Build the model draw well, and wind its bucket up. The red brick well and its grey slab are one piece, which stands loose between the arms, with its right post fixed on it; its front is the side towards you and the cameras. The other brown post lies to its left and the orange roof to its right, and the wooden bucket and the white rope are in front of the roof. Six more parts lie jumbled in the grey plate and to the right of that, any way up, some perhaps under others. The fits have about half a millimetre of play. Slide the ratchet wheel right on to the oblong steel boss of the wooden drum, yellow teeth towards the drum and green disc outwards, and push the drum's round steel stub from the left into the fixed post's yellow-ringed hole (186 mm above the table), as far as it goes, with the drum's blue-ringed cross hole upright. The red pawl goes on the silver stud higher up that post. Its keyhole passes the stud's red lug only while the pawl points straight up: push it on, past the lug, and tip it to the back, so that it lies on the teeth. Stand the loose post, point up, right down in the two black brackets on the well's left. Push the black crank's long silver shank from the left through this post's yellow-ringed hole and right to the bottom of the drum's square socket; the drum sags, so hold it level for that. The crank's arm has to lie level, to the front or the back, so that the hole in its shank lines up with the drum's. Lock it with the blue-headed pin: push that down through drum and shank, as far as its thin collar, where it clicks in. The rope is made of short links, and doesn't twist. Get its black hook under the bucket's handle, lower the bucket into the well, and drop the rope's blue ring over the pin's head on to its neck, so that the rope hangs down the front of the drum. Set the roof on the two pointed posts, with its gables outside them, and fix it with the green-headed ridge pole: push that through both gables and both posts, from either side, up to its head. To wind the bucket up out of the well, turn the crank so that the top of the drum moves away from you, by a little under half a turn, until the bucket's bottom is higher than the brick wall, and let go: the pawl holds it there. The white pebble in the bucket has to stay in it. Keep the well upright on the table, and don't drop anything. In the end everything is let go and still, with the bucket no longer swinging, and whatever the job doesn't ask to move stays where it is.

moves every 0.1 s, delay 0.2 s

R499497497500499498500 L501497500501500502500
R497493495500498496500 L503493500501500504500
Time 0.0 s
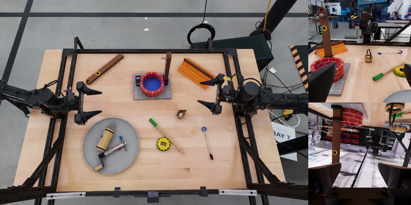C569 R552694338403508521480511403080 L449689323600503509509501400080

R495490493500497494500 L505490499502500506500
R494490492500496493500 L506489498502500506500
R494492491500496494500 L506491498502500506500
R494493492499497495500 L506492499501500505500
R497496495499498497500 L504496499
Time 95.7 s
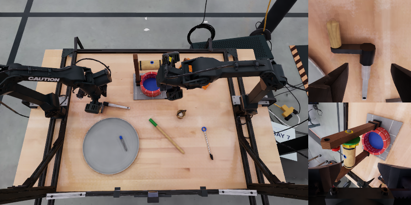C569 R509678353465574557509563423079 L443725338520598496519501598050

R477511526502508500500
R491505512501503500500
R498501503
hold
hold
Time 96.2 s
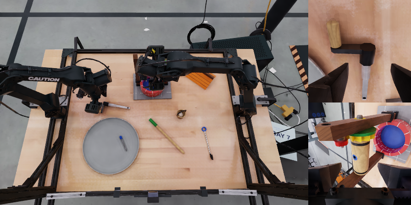C569 R500682364472573563501566424079 L443725338520598496519501598050

hold
R500501501500500500491 L500502499500500500492
R499502503500501500491 L502504499500500500492
R498505504500500500494 L502507499500500499495
R497506505 L503508500
R497507505 L502508499
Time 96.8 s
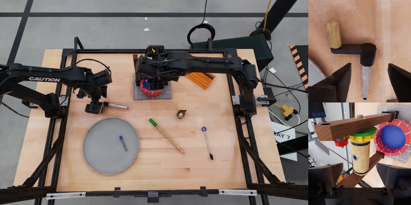C569 R499683365472573563500566424071 L443726338520598496519500598043

R498504503 L501505499
R499504502 L500505500
R499504503 L501505500
R498505504 L502506500
R498505504 L501506500
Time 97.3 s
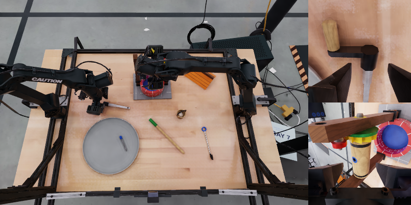C569 R499685367472572563501566425071 L444729338521598496519500598043

R498505503 L500505500
R498504502 L501504499
R498504502 L501505500
R499504503 L501505500
R499504504 L501505500
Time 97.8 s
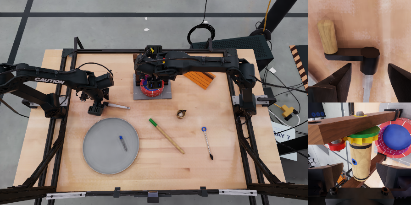C569 R498687368472573563501566424071 L444731338521598496519500598043

R499505503 L501505500
R499504502 L501504499
R498504502 L500504500
R498504503 L501504500
R499503502 L500503500
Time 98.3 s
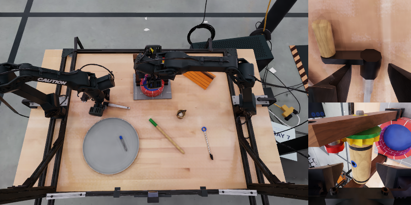C569 R497689370472573563501566424071 L445733337521598495519500598043

R500502501500500499460 L501501500500500500460
R500502500500500499460 L500500500500500500460
R500501500500500500460 L500500500500500500471
R499500500500500500460 L500500500500500500479
R500501500500500500460 L500500500500500500479
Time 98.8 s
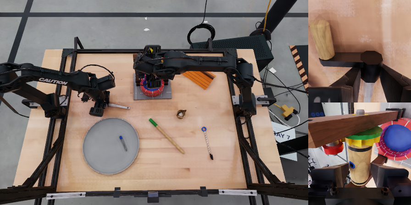C569 R497690370472573563501566424044 L445734338521598495519501598022

R500500500500500500460 L500500500500500500479
R500499499502499501490
R499499499504499502490
R500500500503499501490
hold
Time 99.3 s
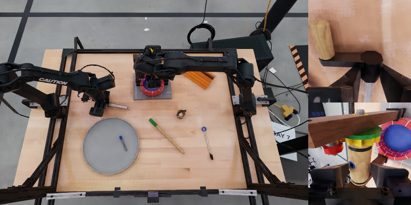C569 R497689370471571564501568426044 L445734338521598495519501598022

hold
hold
hold
L502497502
L506487510500498500490
L511473520499496500490
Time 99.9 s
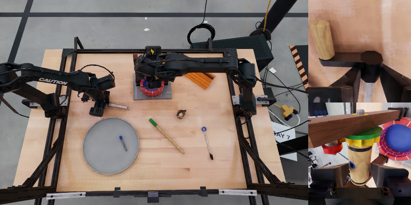C569 R497689370470570565501568427044 L445734338521598495519501598022

L513460529499494500490
L511451535498493500490
L505446537498492500490
L499446535498492500490
L495452529498493500490
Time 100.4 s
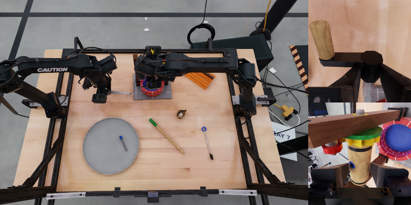C569 R497689370470570565501568427044 L449717350520598496509502600022

L493462522499495499490
L494476513499497499490
L498490505
L500498501
hold
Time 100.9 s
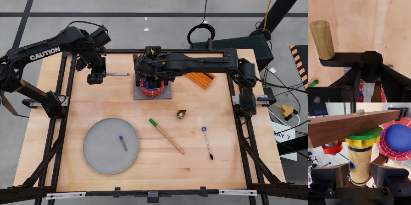C569 R497689370470570565501568427044 L447698362521598495500505600022

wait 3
L503491505502499498490
L507476514504498496490
L509472518505498495490
L505484511503499497490
L501496503
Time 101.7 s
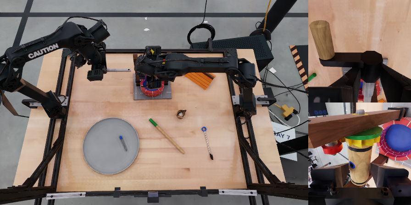C569 R497689370470570565501568427044 L449691366526596499498501600022

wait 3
R500499499 L501500500
R500498499500498501490 L503500500
L505500501
L506500500
L506499500
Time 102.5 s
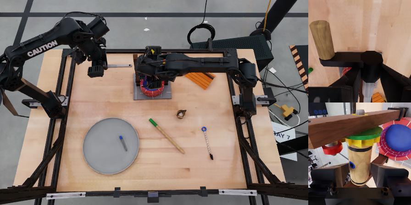C569 R497689370469570564503568427044 L451691367527596500498501600022

L503499500
L503499501
L504500501
L505500500
L505500500
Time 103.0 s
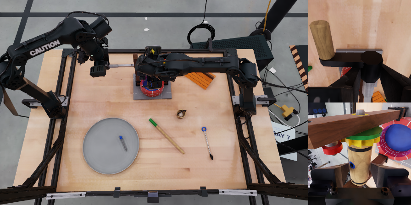C569 R497689370469570564502568427044 L453690367527596500498501600022

L503500500
L503500500
L504500500
L505500500
L505500500
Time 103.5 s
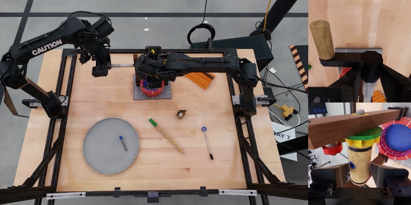C569 R497689370469570564502568427044 L454690367526596500498500600022

L503500500
L503500500
L504500500
hold
hold
